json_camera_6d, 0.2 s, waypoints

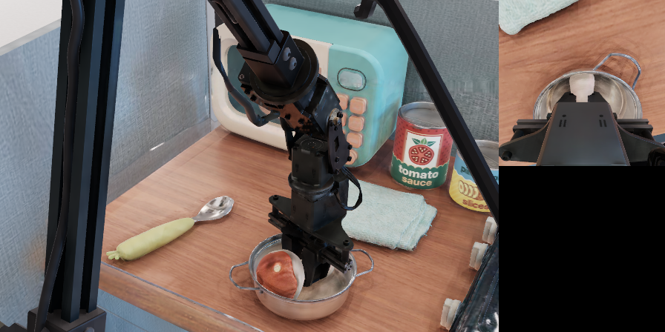R 54 94 618, 2 84 54, 64 40 -65, 14. Camera 425, 0 -85 -52
{"arm": {"position": [0.054, 0.094, 0.618], "rotation": [0.768, -0.357, 0.532, 0.641, 0.401, -0.655], "gripper": 0.014}}

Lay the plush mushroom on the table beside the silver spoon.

{"arm": {"position": [0.056, 0.080, 0.613], "rotation": [0.764, -0.357, 0.538, 0.645, 0.398, -0.652], "gripper": 0.000}}
